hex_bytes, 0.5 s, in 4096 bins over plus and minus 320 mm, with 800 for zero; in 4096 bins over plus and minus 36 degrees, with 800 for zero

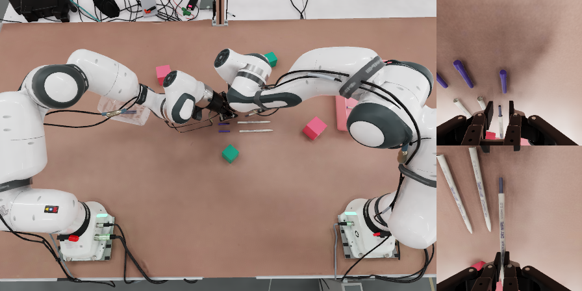R 200 961 542, 56 83 -3, -2 5 100, 9. L 62 1011 541, 67 75 2, -3 0 100, 27. Camera 1040, -1 93 36, 100 1 0

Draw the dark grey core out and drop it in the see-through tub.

7FB8037FF8047F2807FE97A78048A58057D17EEB3D
